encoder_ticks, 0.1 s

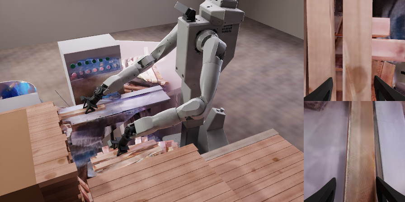R joints -46 -8 46 43 -43 -36 -23, 854 -88 26, 68 -7 -73, 11 -97 20, 53. L joints 38 43 -59 -64 95 32 -19, 703 330 -57, 48 -16 -86, 15 -96 26, 55. Torso joints -237. Base. Head 3 58. Camera 863 1637 1240, -24 -79 -56, -95 30 0
1524,1959,2577,2536,1559,1634,1783,53,2478,2537,1375,1323,3131,2413,1831,55,-237,0,0,2048,2078,2704

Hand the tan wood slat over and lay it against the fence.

1512,1968,2606,2527,1590,1623,1753,55,2478,2530,1373,1332,3128,2411,1835,56,-237,0,0,2048,2077,2704
